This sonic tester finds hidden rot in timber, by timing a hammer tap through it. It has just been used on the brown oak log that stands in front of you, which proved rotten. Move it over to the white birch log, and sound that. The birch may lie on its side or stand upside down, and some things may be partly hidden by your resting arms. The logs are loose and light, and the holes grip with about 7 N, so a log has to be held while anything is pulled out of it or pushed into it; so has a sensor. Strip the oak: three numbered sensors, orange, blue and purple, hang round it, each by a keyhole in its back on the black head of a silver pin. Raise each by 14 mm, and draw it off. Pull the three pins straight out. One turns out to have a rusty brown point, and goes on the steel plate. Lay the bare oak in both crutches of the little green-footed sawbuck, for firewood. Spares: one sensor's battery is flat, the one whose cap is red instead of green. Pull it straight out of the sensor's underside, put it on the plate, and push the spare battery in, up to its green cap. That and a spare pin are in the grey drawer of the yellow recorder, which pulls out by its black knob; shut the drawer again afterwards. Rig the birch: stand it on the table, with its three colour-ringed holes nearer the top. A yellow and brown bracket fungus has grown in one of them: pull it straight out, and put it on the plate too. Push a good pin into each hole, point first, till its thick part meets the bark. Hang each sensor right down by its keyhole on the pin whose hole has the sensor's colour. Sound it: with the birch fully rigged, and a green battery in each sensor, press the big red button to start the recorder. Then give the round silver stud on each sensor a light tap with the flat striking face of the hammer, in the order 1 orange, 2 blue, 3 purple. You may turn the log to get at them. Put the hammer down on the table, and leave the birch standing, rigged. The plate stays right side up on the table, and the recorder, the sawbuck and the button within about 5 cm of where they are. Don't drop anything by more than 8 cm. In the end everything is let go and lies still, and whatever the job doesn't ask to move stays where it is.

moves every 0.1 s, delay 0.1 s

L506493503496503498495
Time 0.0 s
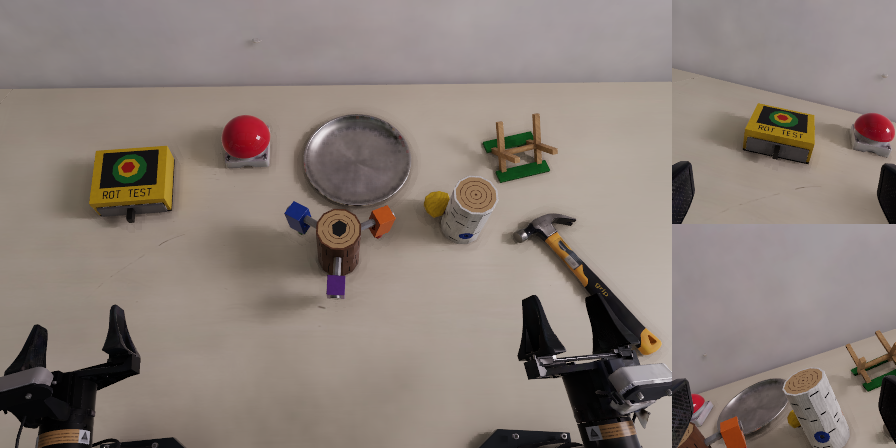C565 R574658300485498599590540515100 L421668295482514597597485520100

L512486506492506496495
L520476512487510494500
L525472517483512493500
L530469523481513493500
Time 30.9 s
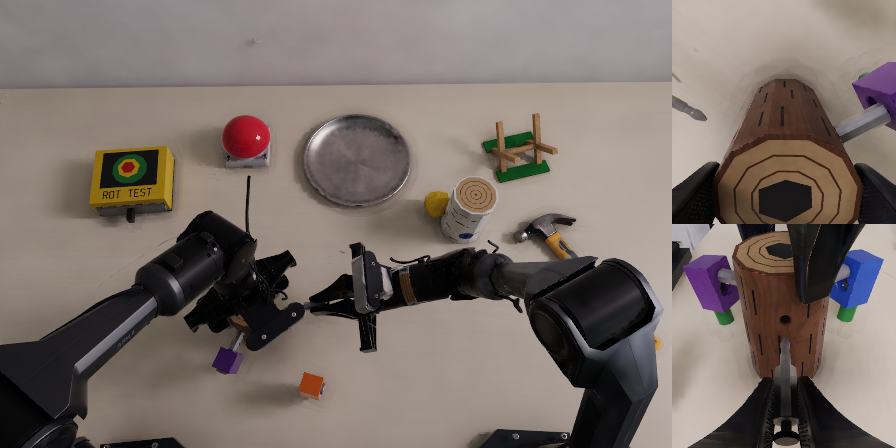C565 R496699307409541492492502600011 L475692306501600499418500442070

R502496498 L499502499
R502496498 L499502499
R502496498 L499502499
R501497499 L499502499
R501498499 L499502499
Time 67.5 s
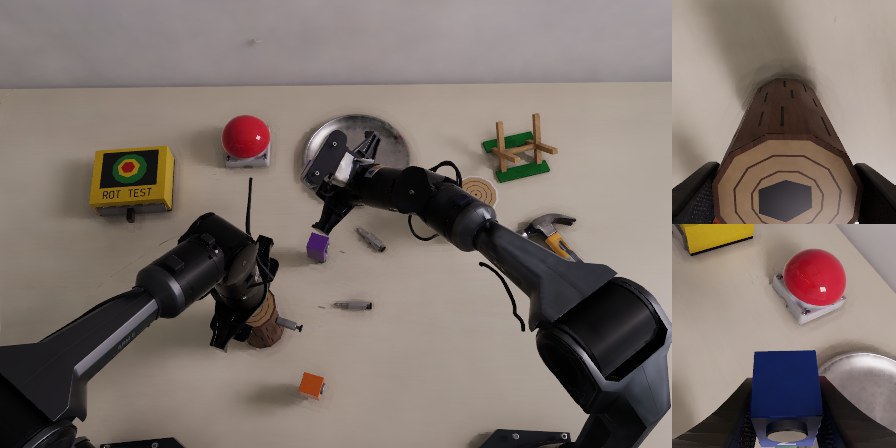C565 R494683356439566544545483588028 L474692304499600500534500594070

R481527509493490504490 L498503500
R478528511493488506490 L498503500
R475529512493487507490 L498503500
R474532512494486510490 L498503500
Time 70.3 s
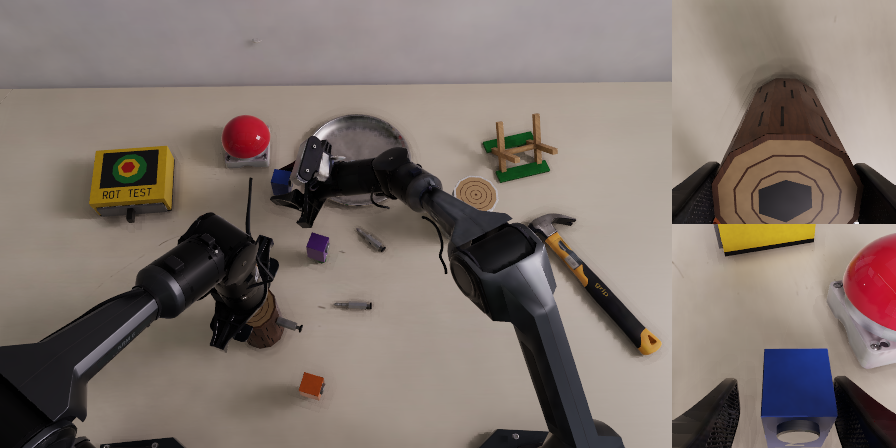C565 R478710366416552517520500598049 L474692304499600500534500594070

L498503500
L498503500
L498503500
L498503500
L498503500
L498503500
L498503500
L498503500
L498503500
L498503500
R504498499 L498503500
R508496499 L498503500
R519488497 L498503500
R529478496 L498503500
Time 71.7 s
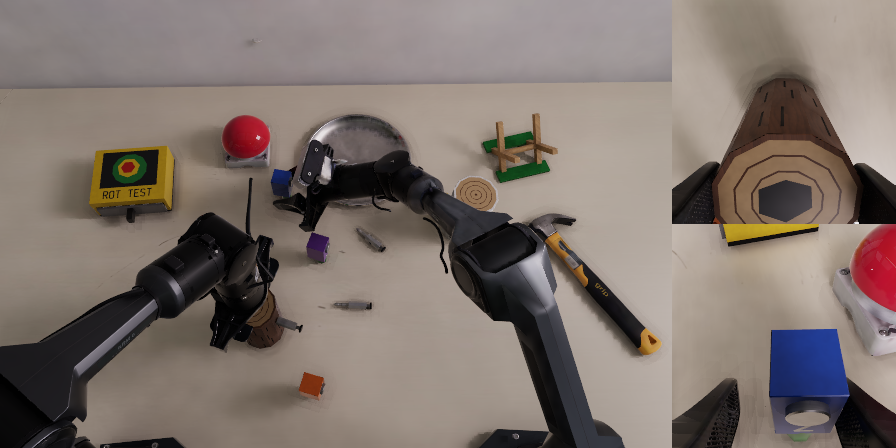C565 R481712364417553516520502598049 L474692304499600500534500594070

R533471496502501498485 L498503500
R533469496503503496485 L498503500
R527469496504507491492 L498503500
R522470497504510486500 L498503500
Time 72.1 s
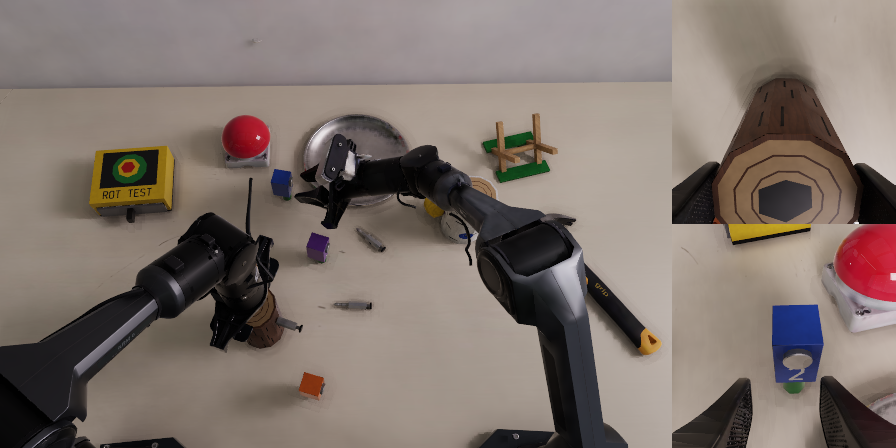C565 R490704362418555518522501598036 L474692304499600500534500594070

R521467503507515485500 L497503500
R520462505510517485500 L498503500
R521462504512518487500 L498503500
R523464504513519489500 L497503500
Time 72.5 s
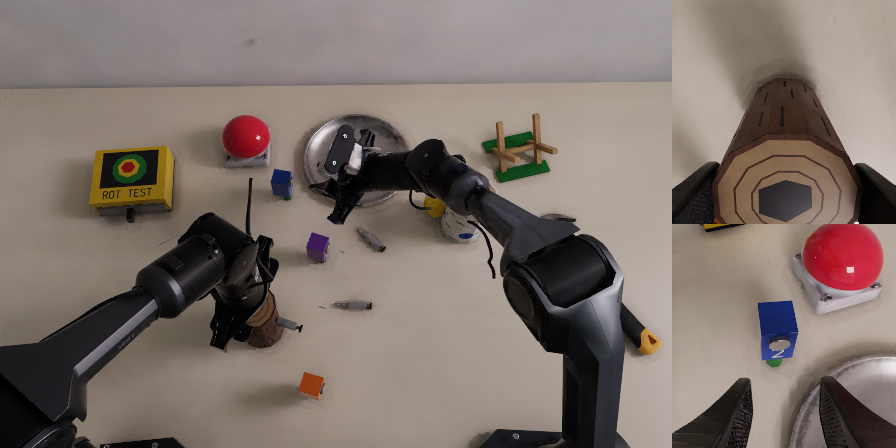C565 R498693362433566534536489593035 L474692304499600500534500594070

R524481502510518490500 L498503500
R524497500508516491500 L498503500
R524507498506514491500 L498503500
R523510497506513491500 L498503500
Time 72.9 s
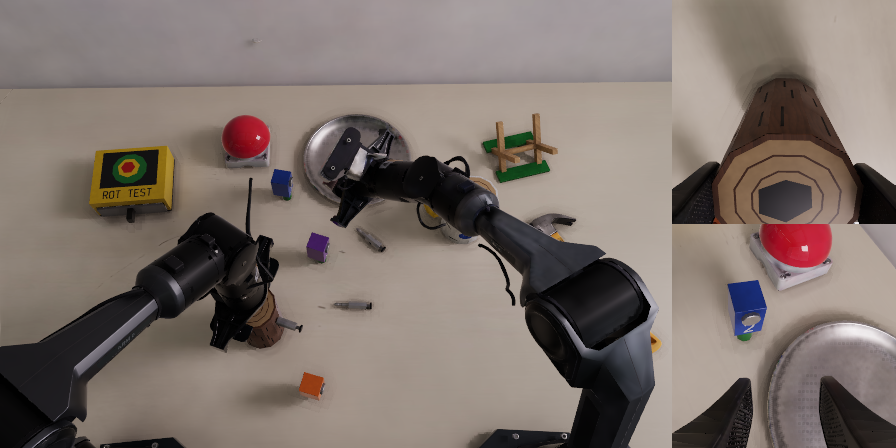C565 R505691360447570547548479585035 L474692304499600500534500594070

R521508488510512494500 L498503500
R518506480514510497500 L498503500
R513502479515508499500 L497503500
R502494476514503505500 L497503500
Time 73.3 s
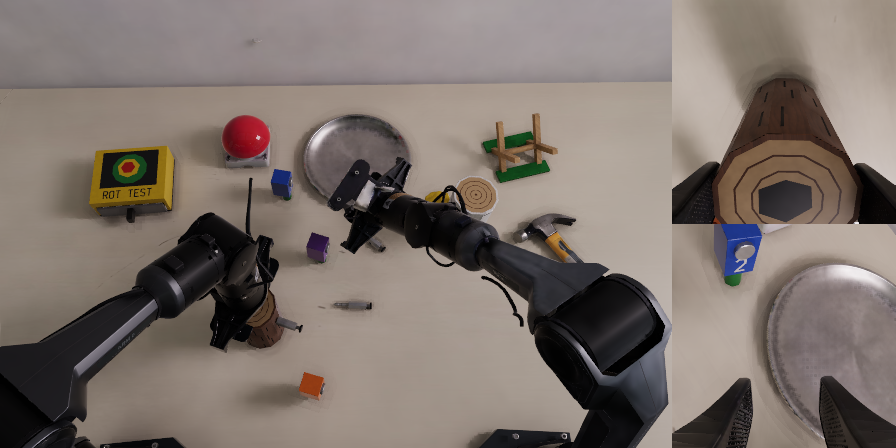C565 R512698353460572557555470578035 L474692304499600500534500594070

R494488473513499509500 L498503500
R487485467513495513500 L498503500
R486485475511494511500 L498503500
R484484474508493512500 L498503500
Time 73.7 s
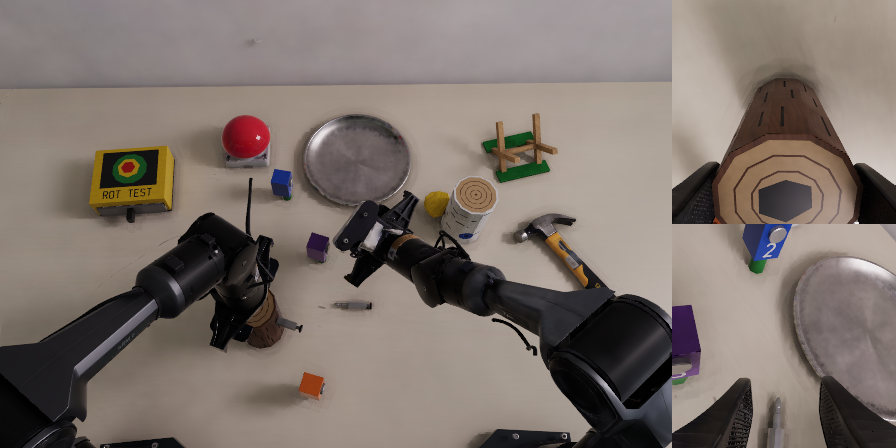C565 R512700341454563563557466575035 L474692304499600500534500594070

R482484470506491514500 L498503500
R481485464505490515500 L498503500
R483486473505491512500 L498503500
R484485472503491512500 L498503500
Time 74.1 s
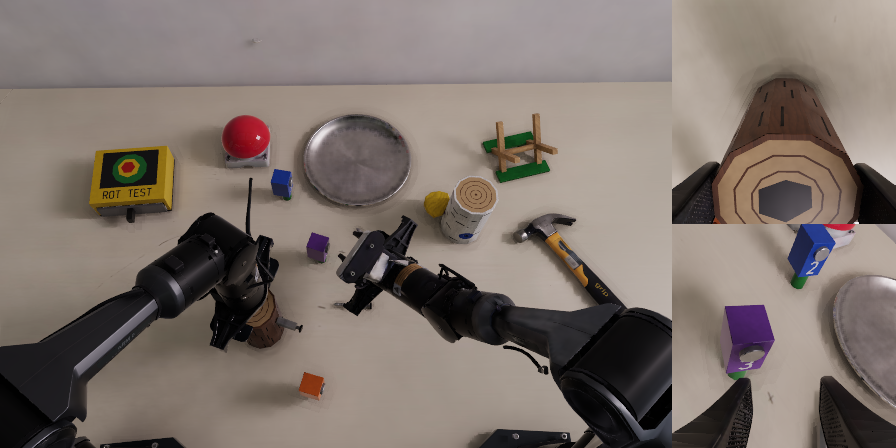C565 R509699330443557560554471579035 L474692304499600500534500594070

R483485467501490513500 L498503500
R482485460500488515500 L498503500
R483486456498487515500 L497503500
R484486455497487515500 L498503500
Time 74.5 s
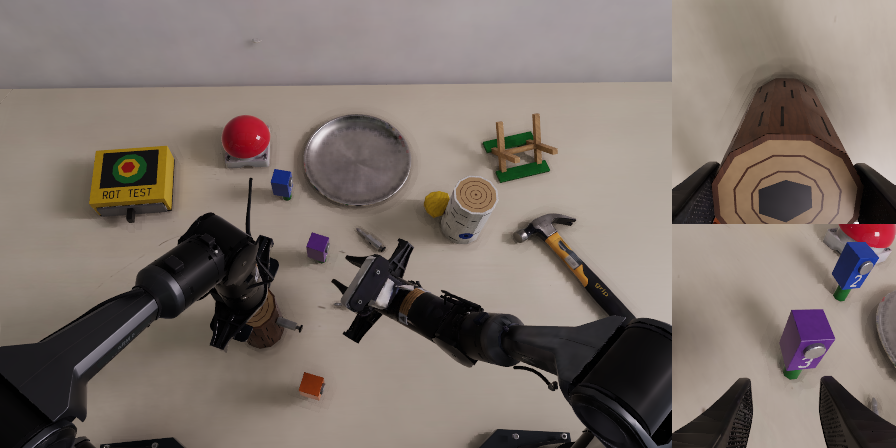C565 R506698319432552552550480584035 L474692304499600500534500594070

R485486456496487514500 L498503500
R486487457495488514500 L498503500
R487487460494489513500 L498503500
R488487465495490512500 L497503500
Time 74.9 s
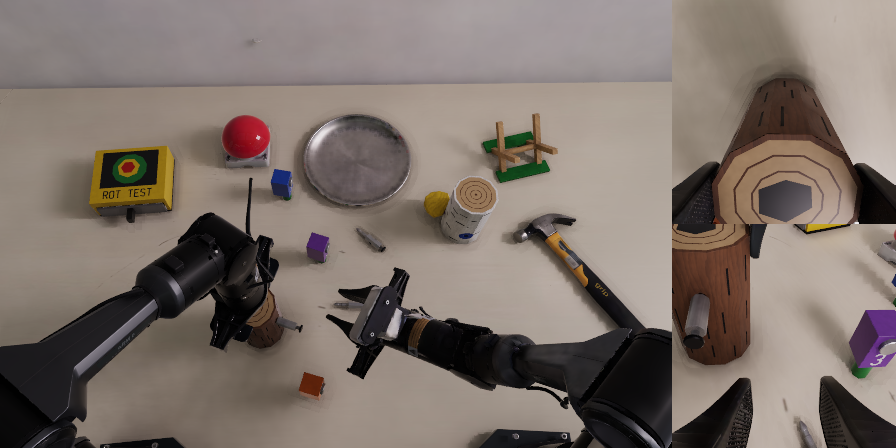C565 R504698305422548540542492591035 L474692304499600500534500594070

R490487474497492509500 L498503500
R486488483498493508500 L498503500
R482490489499494507500 L498503500
R482491492500495507500 L497503500
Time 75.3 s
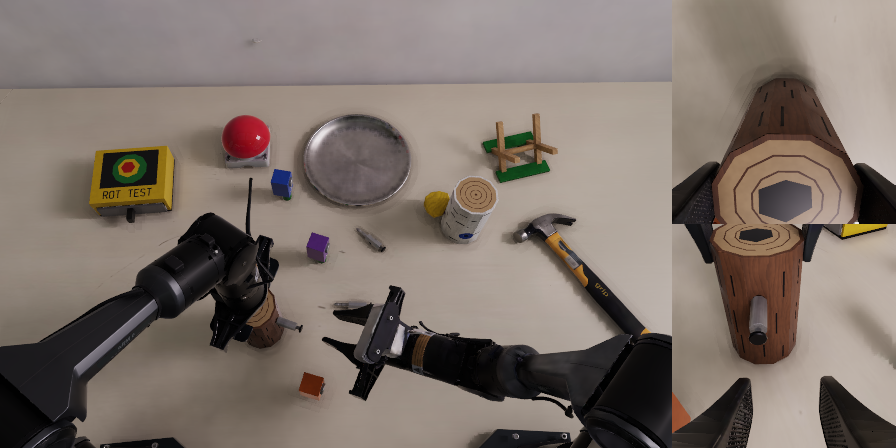C565 R502697298418546533537499593035 L474692304499600500534500594070

R482492497501496506500 L497503500
R483492500501498505500 L498503500
R484492502501498504500 L498503500
R485493503501499504500 L498503500
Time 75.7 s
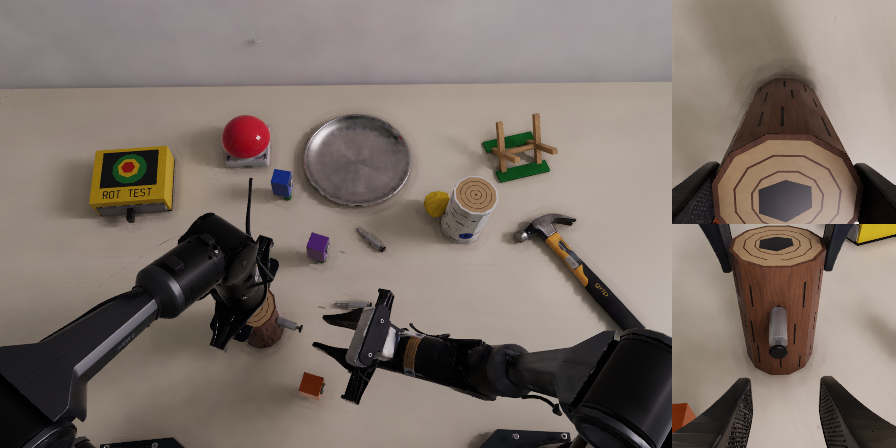C565 R498697297416544531534500594035 L474692304499600500534500594070

R486495503501499504500 L498503500
R487496502501499503500 L498503500
R490495502501499503500 L497503500
R492494501501499503500 L497503500
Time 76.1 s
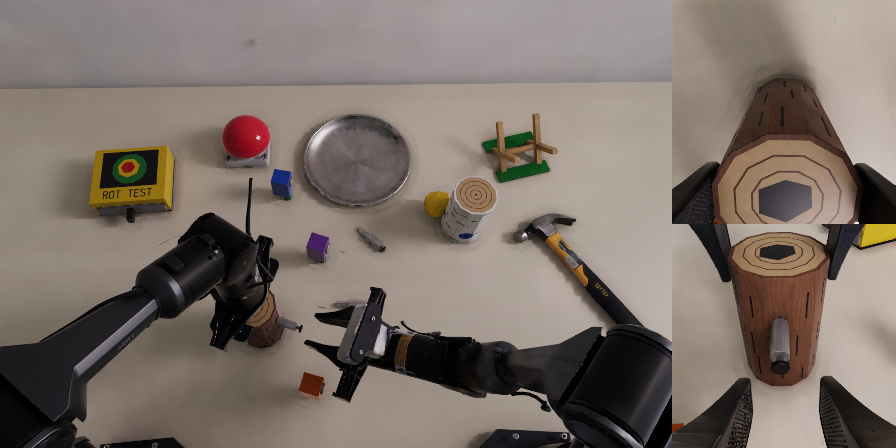C565 R495697298416544531534500594035 L474692304499600500534500594070

R494494501501499503500 L498503501
R494494500501499503500 L498503500
R494495500501499503500 L498503500
R494494500501499503500 L498503500
R495494501501499503500 L498503500
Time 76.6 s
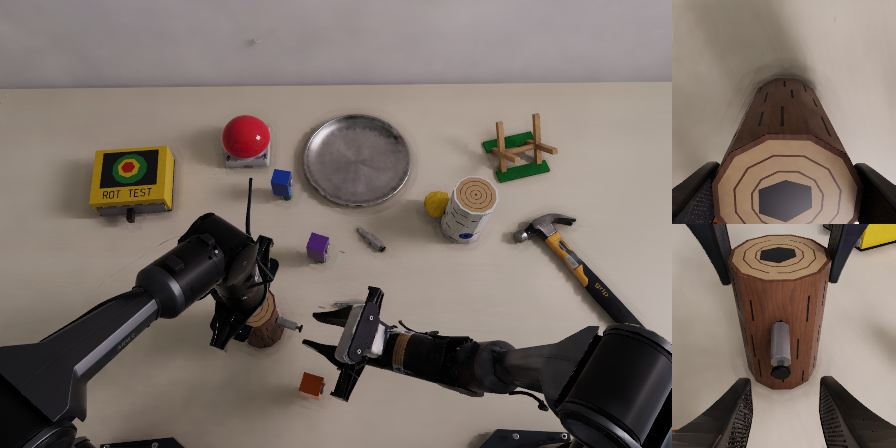C565 R495697298415544530534500594035 L474692304499600500534500594070

R496495500 L498503500
R498496500 L498503500
R499498499 L498503500
L497503500
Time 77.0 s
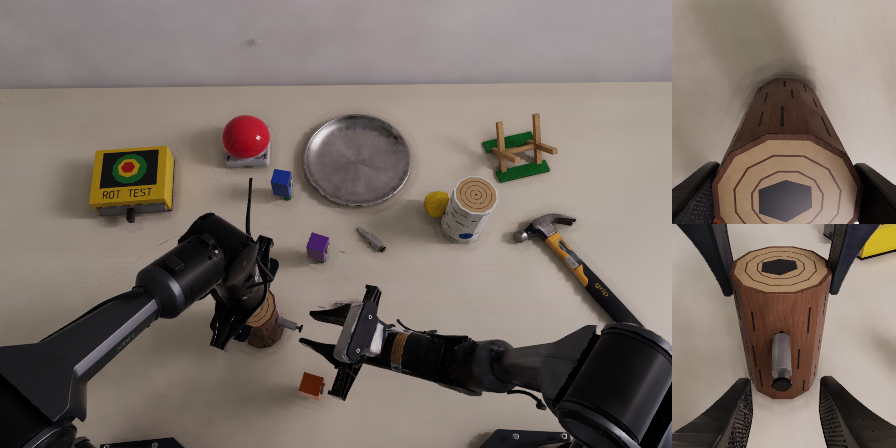C565 R494696298414542530534501594035 L474692304499600500534500594070

L497503500
L498503500
R494502502 L498503500
R487503504 L498503500
R481505506 L497503500
R478506507 L498503500
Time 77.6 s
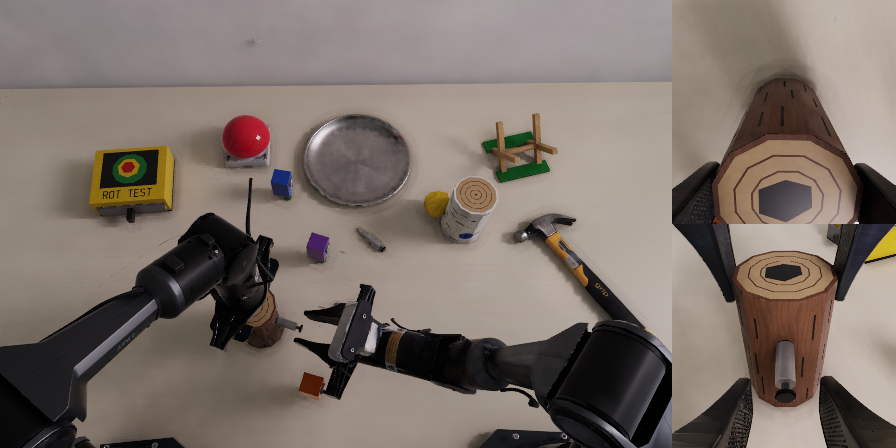C565 R490696299413541529532501595035 L474692304499600500534500594070

R484506506 L498503500
R491506504 L497503501
R497506502 L498503500
R500506501 L498503500
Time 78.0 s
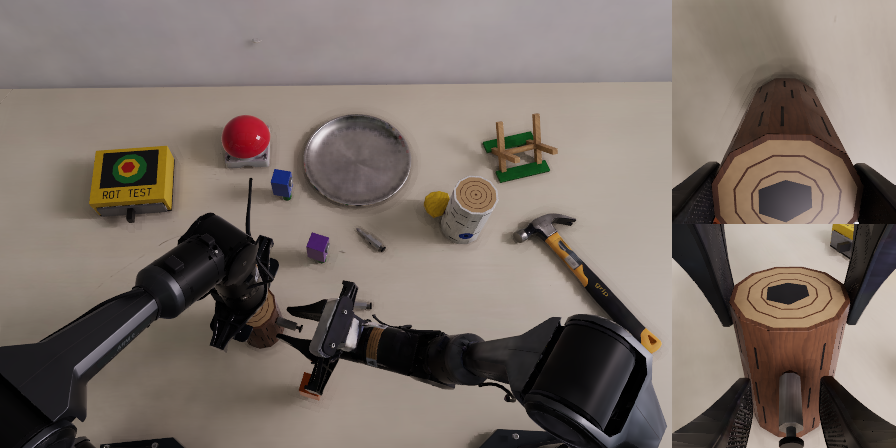C565 R485697300413539530533501595035 L474692304499600500534500594070

R502505501500500497472 L498503500
R502505501500500497472 L498503500
R502505501500500497486 L498503500
R502504501 L497503501
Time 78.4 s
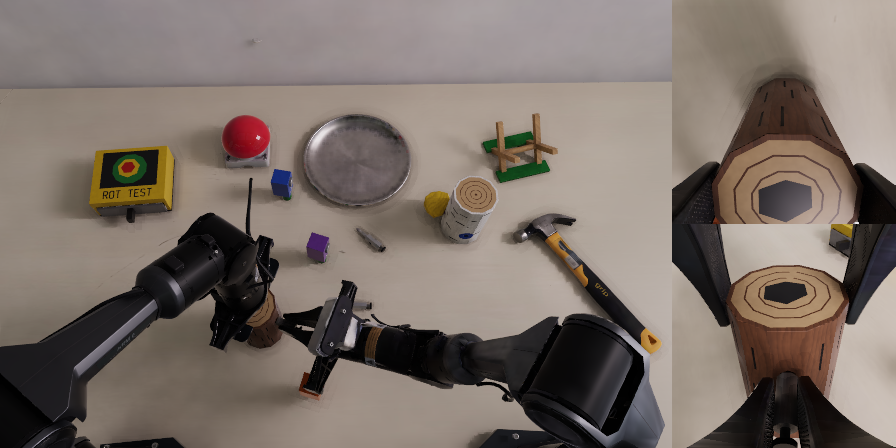C565 R485697300413540530533501594012 L474692304499600500534500594070

R502504500 L498503501
R503504499 L498503500
R507502497 L498503500
R512501496 L498503500
R518501493 L498503500
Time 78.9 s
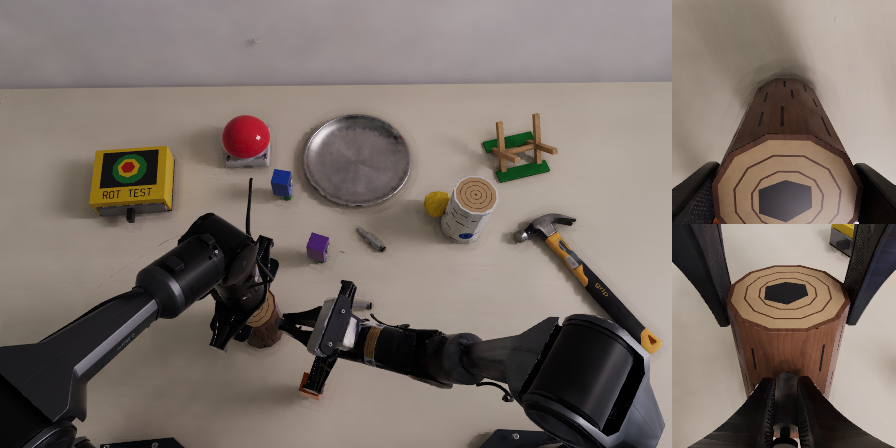C565 R485697300414541530533501594011 L474692304499600500534500594070

R522501492 L498502500
R520501493 L498502500
R516500493 L498503500
R514499494 L498503500
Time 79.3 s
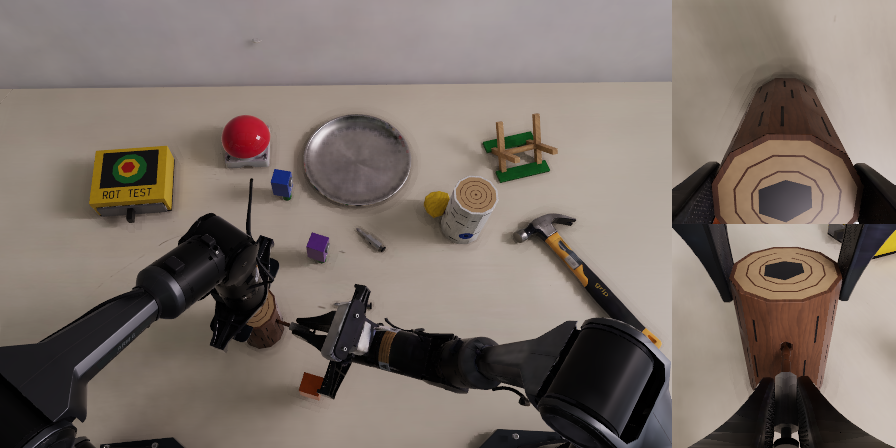C565 R491699298415543529533501594011 L474692304499600500534500594070

R511495495 L498502500
R509492497501500503490 L498503500
R507491497502500504490 L498502500
R507491497502500504490 L498502500
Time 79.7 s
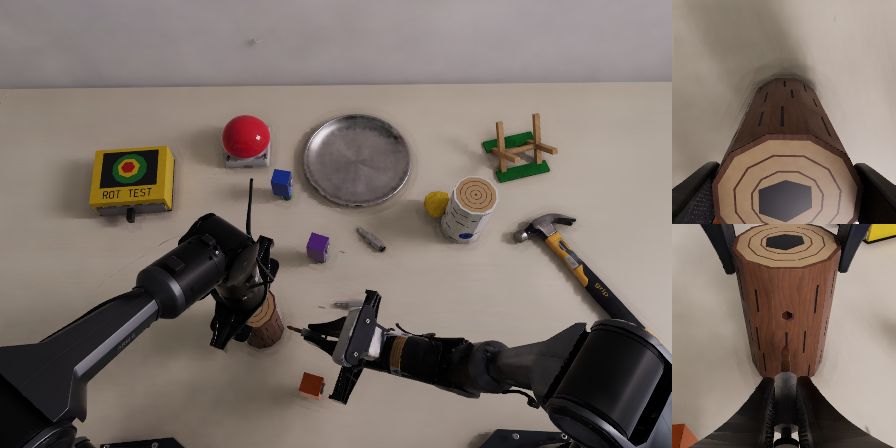C565 R495700297416545529533501594011 L474692304499600500534500594070

R507490497502500504490 L498503500
R504490499502500504490 L498503500
R502491500502500503490 L498502500
R500491500502499503490 L498502500
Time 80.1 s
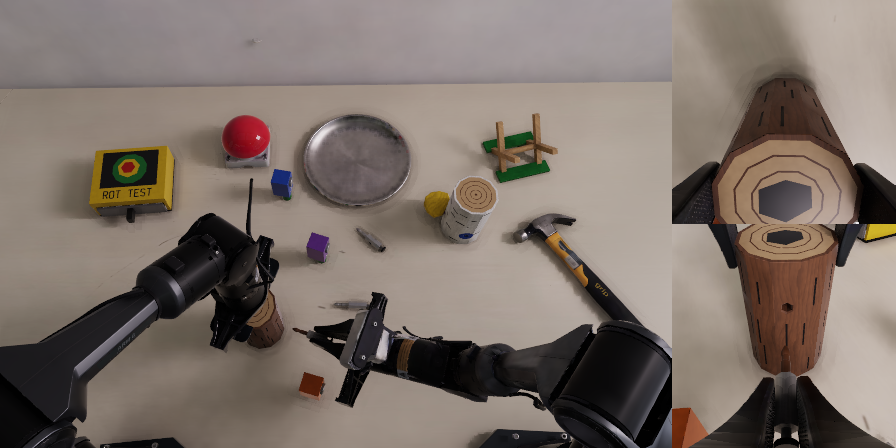C565 R497699296416545530533501594011 L474692304499600500534500594070

R500491500501499503490 L498503500
R500492500501500503490 L498503500
R500492500501500503490 L498502500
R500494500 L498503500
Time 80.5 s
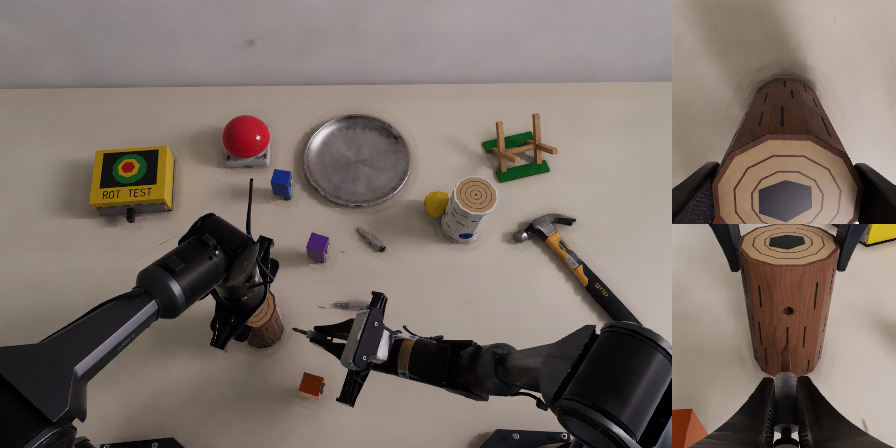C565 R497698296415544529532500595011 L474692304499600500534500594070

R500496500 L498503500
R500497500 L498502500
L498503500
L498503500
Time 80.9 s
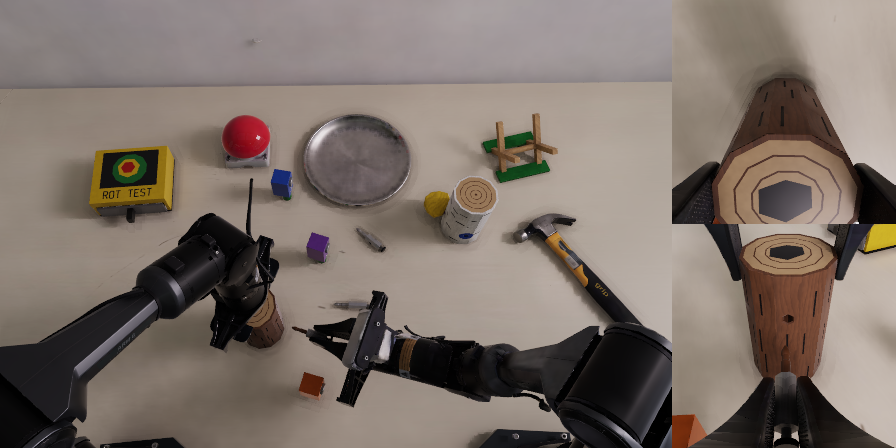C565 R496697296414542530533500595011 L474692304499600500534500594070

L498503500
L498502500
R499499516500504500490 L498502500
R498498531501508499490 L498503500
R497499530501508499490 L498503500
R499502534500509497490 L498502500
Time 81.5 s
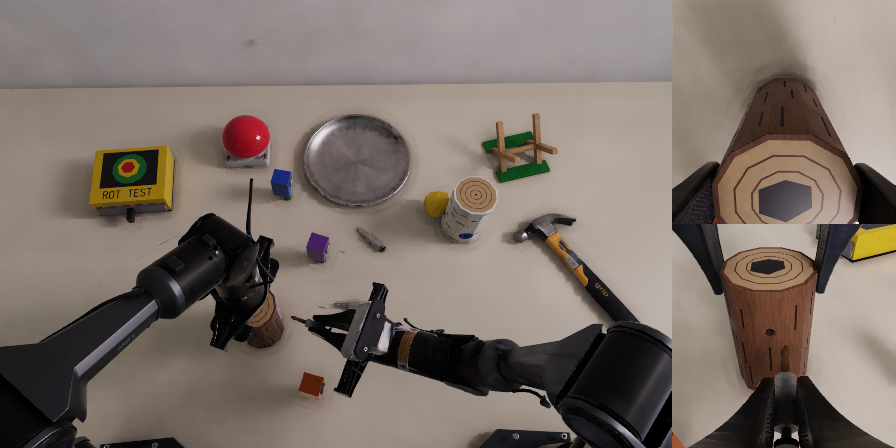C565 R496695301415540533536499593011 L474692304499600500534500594070

R501505539500510496490 L499502500
R501504545500512496490 L499502500
R501505533499509496490 L499502500
R503504533499509496490 L499502500
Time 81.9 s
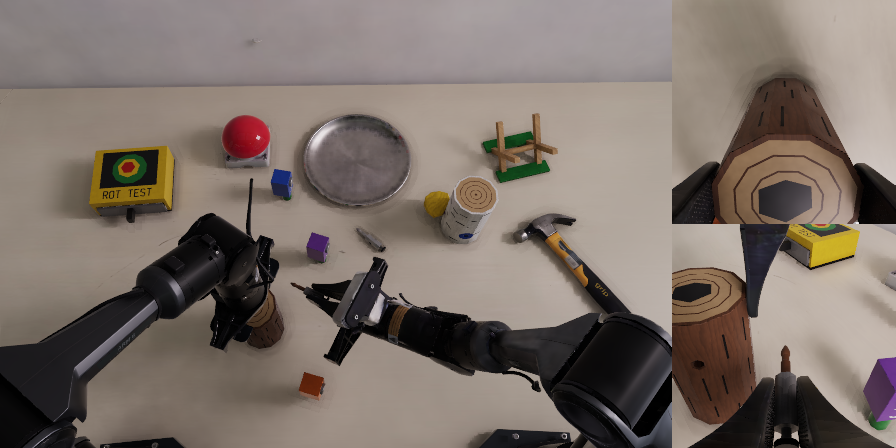C565 R495694313419540543546498589011 L474692304499600500534500594070

R505504538499510496490 L499502500
R505503545499512496490 L499502500
R504504533499509497490 L499502500
R506503533498509497490 L499502500500501500527
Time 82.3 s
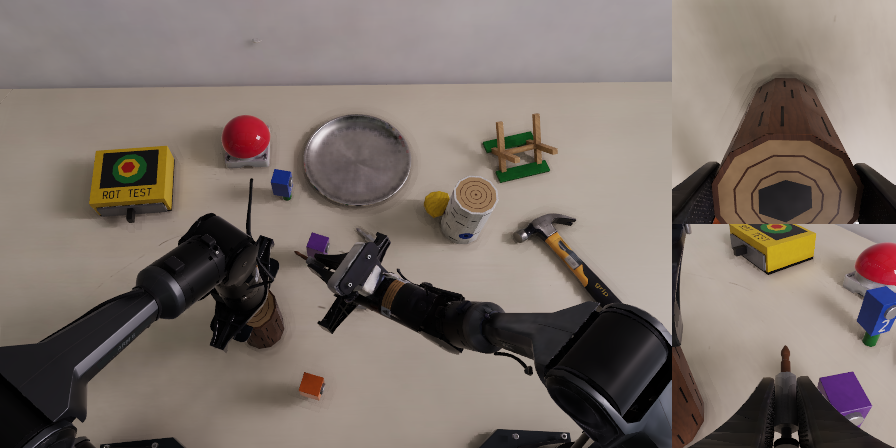C565 R496693326426541552556496583011 L474692304499600500534500594070

R508502536498510497490 L499502500500501500527
R510501543498512497490 L499501500500501501519
R508503532498509498490 L499497499
R509503532497509498490 L499496499
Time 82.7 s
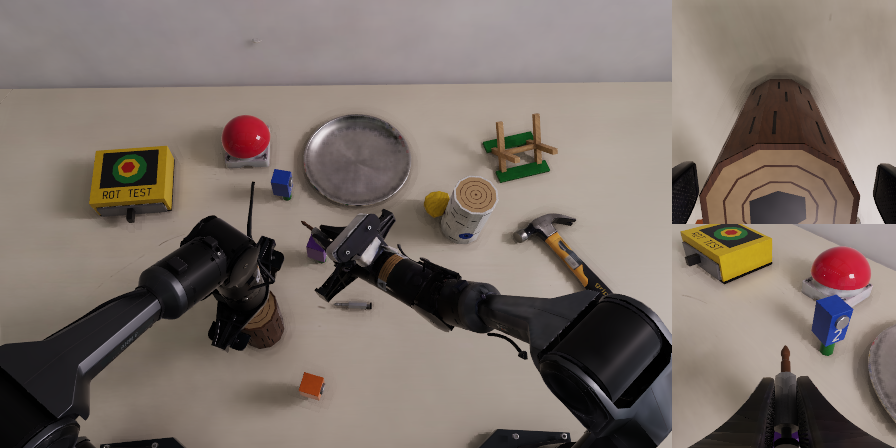C565 R498691337431542559564496577011 L474693305499600501535499594095

R511502535497510498490 L499496498
R513500541496511498490 L500495498
R510501531497509498490 L500496499
R511507530496509498490 L501490500502500498500
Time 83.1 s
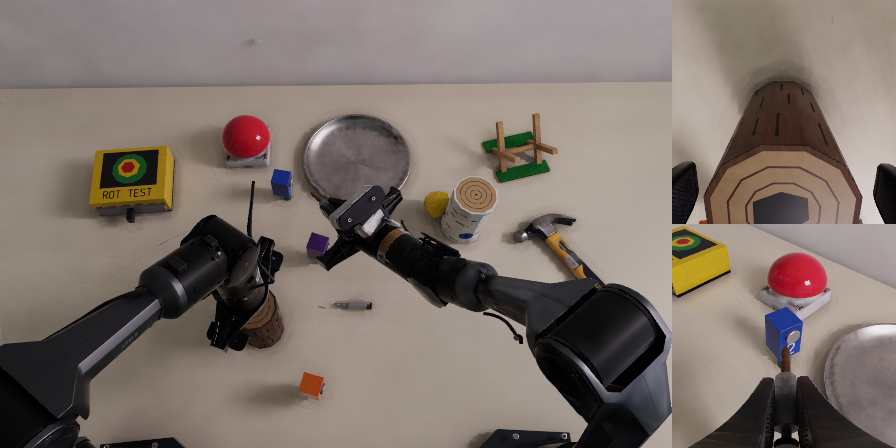C565 R502689349438543566572497569011 L474693304499600501535500594095

R513512534496510499490 L502484500503500497500
R514514537496510499490 L502481500504500496500
R515522535496510499490 L502476500505500495500
R515529532497509499490 L502473499506500495500
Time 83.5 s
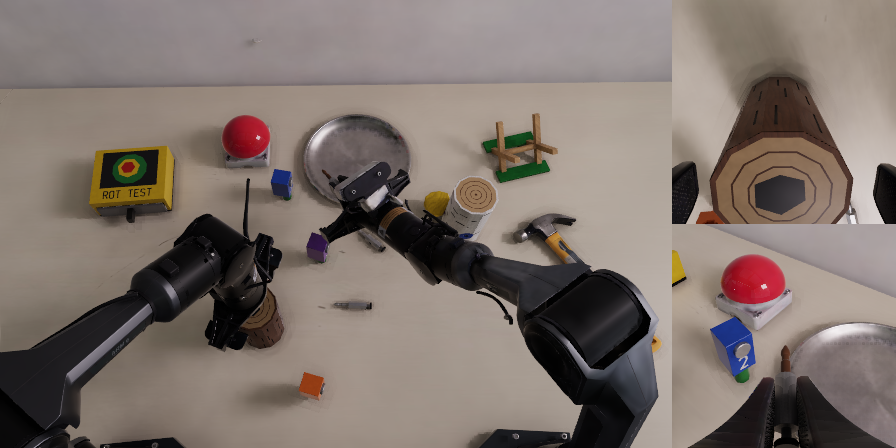C565 R505692360445544571579499561011 L474689305501600504535496593095

R515534531497509499490 L502470499507500494500
R510524522498506499490 L502478499505500495500
R510523521499506500490 L497482502506501496460
R511525522500506500490 L492483505508502497460
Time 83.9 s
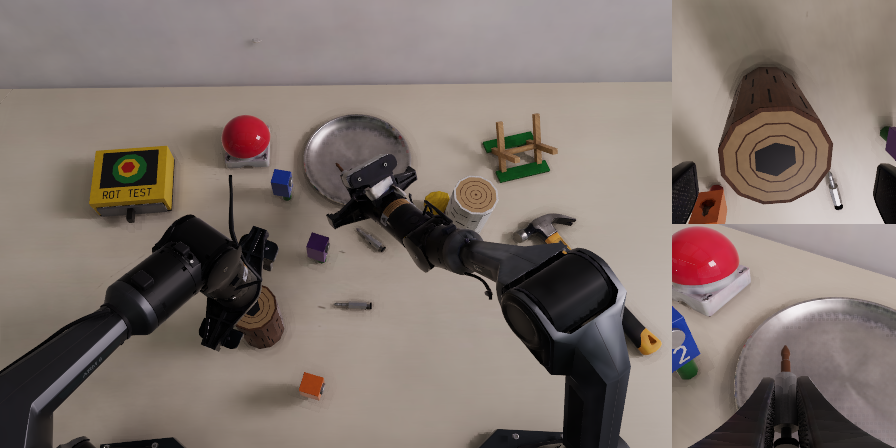C565 R510702368452547574584500555011 L474682305506599511536488593081

R511527523500507500490 L490484506508503497460
R509526517499505500490 L479493512510506500474
R505523511 L470502519512508503487
R502519507 L470506521512509504500
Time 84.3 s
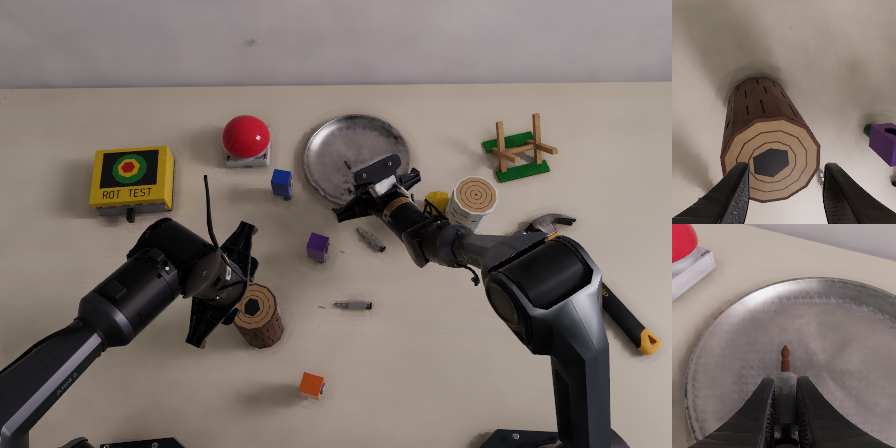C565 R513710373457548576587501549011 L468680307507598518541480589036

R500514505 L467507521513510505500
R499511504 L465507521514511507500
R498507503 L468505518513511506500
R498505503 L466505516513512508500
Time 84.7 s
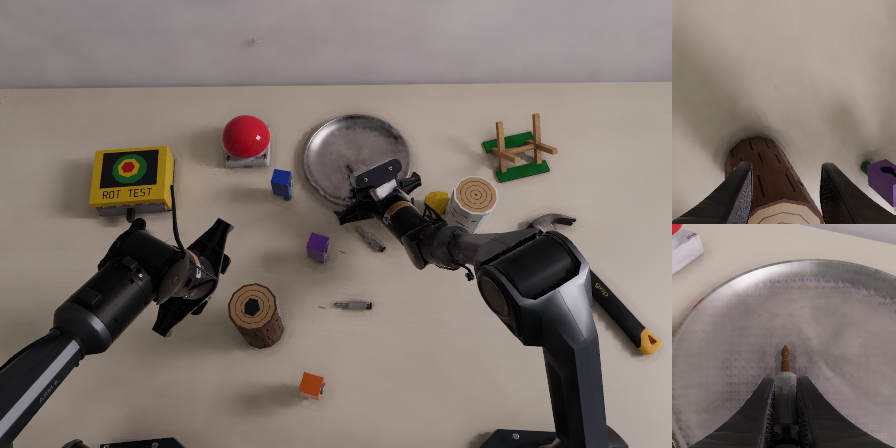C565 R514714373457548576587501549011 L457683313502596529552474581036

R498503502 L464506515513513509500
R498502502 L471504512511510507500
R498502502501500500523 L469504511511512509500
R498502502500500500523 L465505510512514511500
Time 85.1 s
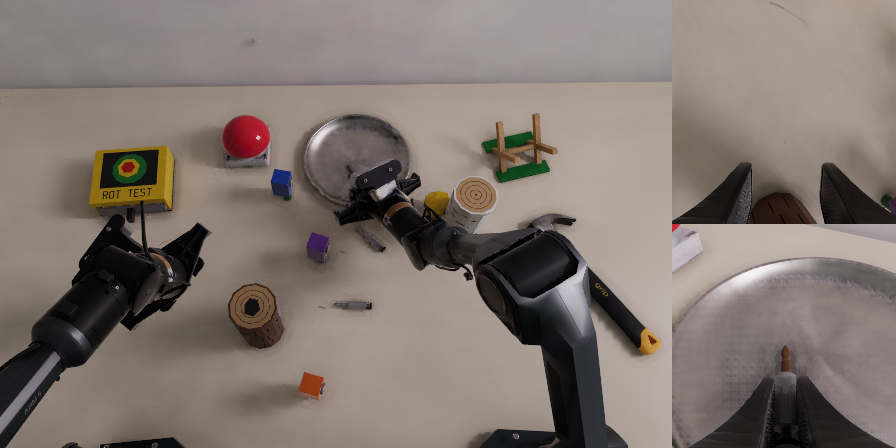C565 R514715374457548576587501549014 L447686316498593538563472572036

R498501502500500500517 L473503508509511508500
R499500500 L473503505509512510500
L470504504510513511500
R502488493 L466506501511515514500
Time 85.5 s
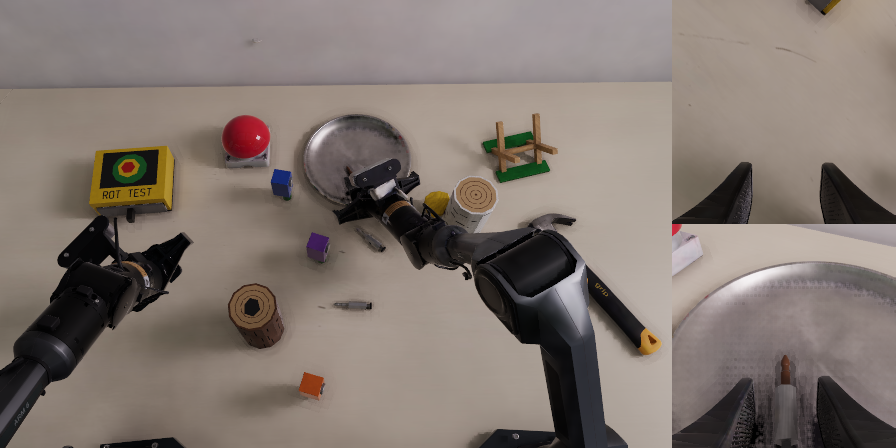C565 R514714374457547577587501549033 L435689317493588546577475559036

R504476487 L465506499511517516500
R503467479500498499540 L471503503510516515500
R501464473500497499540 L476502507509514513500
R500467470499496499540 L481501510508512512500
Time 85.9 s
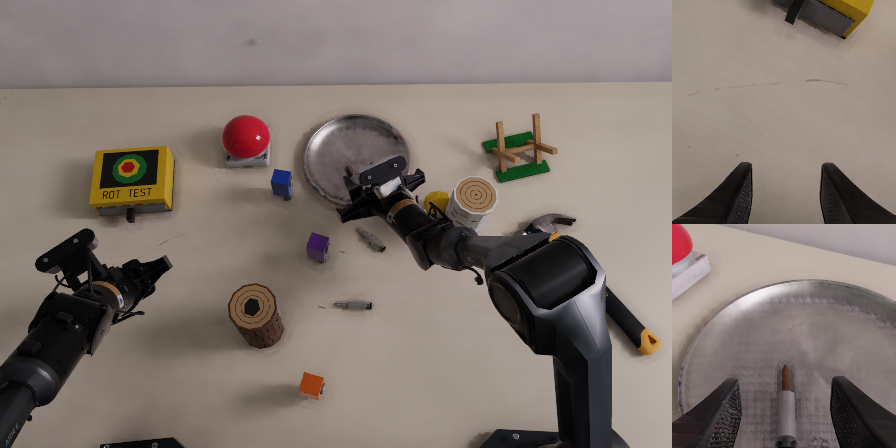C565 R515705370456546577587501549067 L425692317488583555589484543036

R499471466499495499529 L483502520507512511500
R498473464499494499516 L484506530505512510500
R498474462498494499500 L484507536505512510500
R499483472498496499500 L489502529505508506500
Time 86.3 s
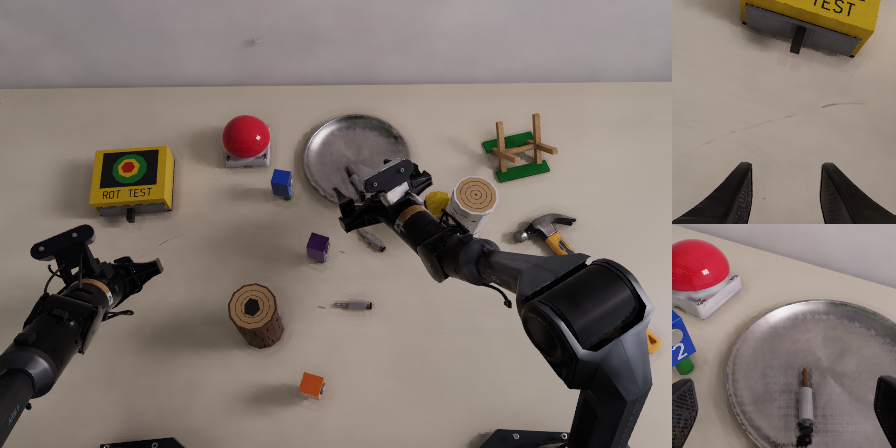C565 R515694360452545575584500554095 L419695323486579559595495530036

R500485470498496499500 L492504529505509504500
R502485465499495499500 L493510531504511503500
R503482459499494498500 L492514536504513504500
R502487469499495498500 L495508528504510503500
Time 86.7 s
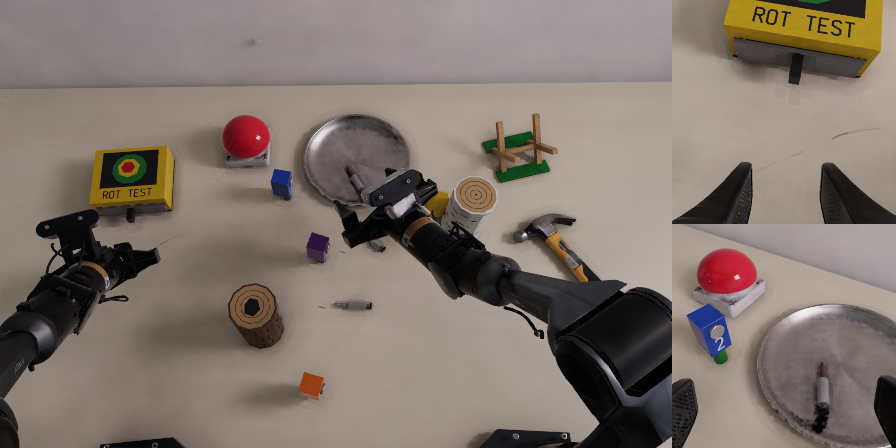C565 R515687351448544573581500558095 L415699332488578562598499520036

R498492468499494498500 L497508525504509501500
R495495462499492499500 L498511524503508500500
R494496461499492499500 L499512523503507500500
R486502462500489499500 L500510521503504499500
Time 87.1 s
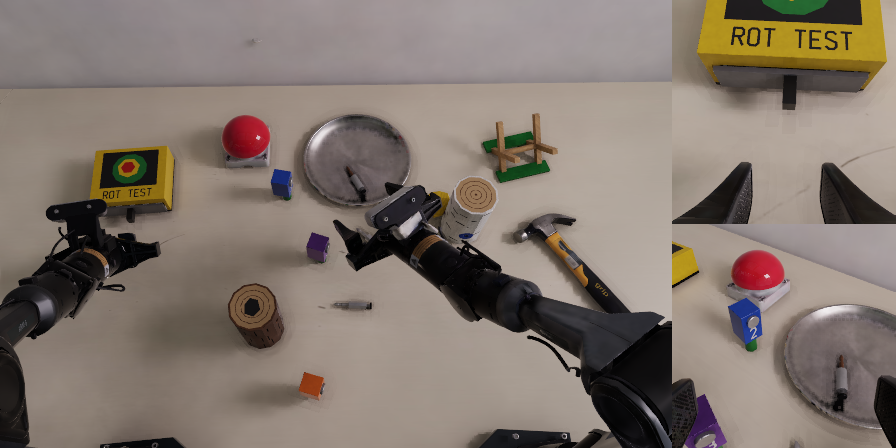C565 R514684340443545569577499564095 L414704339493577563600501510036

R479507463501487499500 L499507520503502499500
R474510463501485500500 L498506519503500499500
R481506473501490501500 L498502515503499499500
R481507473501490501500 L498499511503499499500
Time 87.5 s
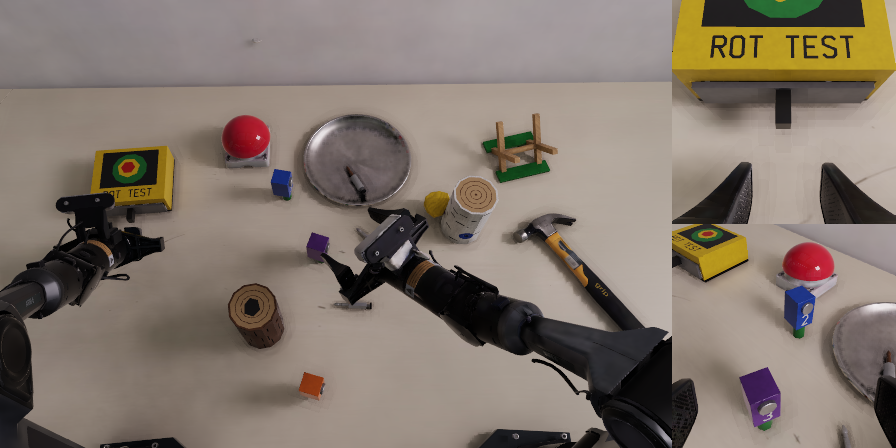C565 R507685330434543561567497574095 L414708343494578563600502507036

R480512468500488501500 L499498510503499498500
R477515463500486500500 L500498510503499498500
R483512471499489500500 L500498508503499498500
R484511469499489500500 L500497507503499499500
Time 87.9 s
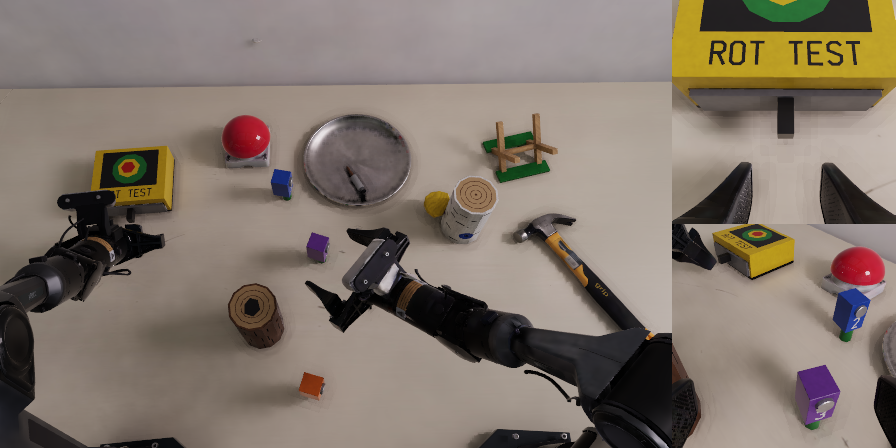C565 R500687320426542552557497582095 L414709345494578563600501507036

R484512465499488501500 L500496506503499499500
R482514459498486501500 L500495506503499499500
R487512468499489500500 L500495505503499499500
R487511470498489500500 L500495505503499498500
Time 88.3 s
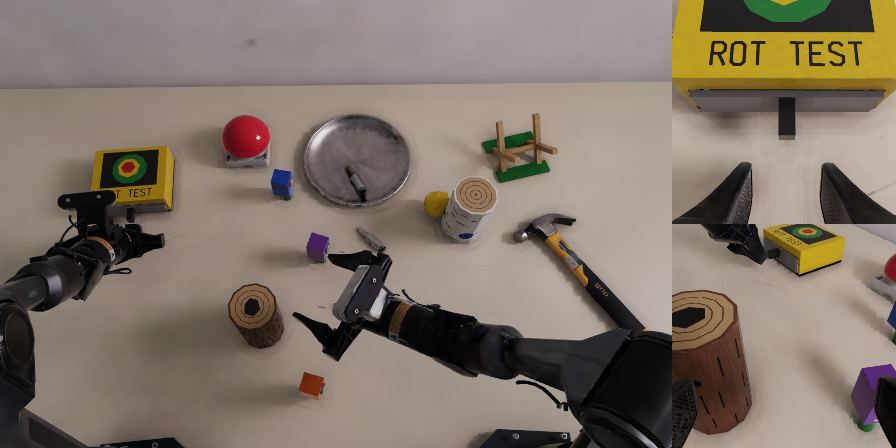C565 R495690309419541542545498589095 L414709345494577563600502508036

R488512471498490501500 L500496505503499499500
R488512470498490501500 L500497503
R491510476498492500500 L500499501
R491510486499495500500
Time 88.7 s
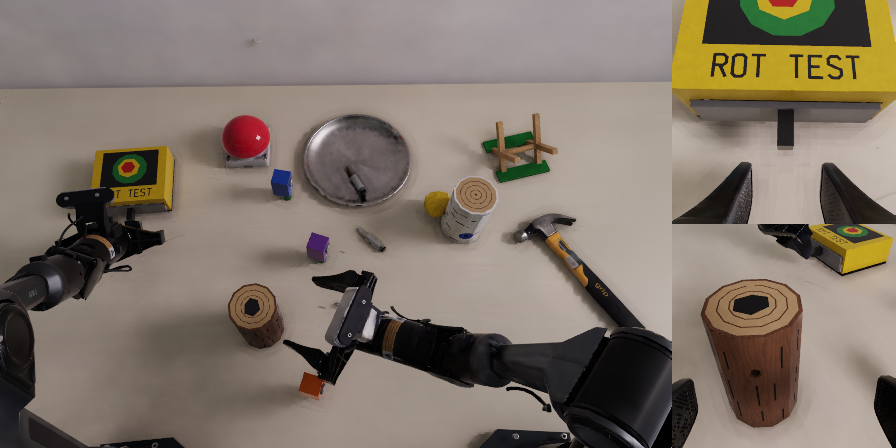C565 R490692302414540533536500593095 L414708346494576565600500508036

R490511493499497499500
R490510497
R490507499
R493504500
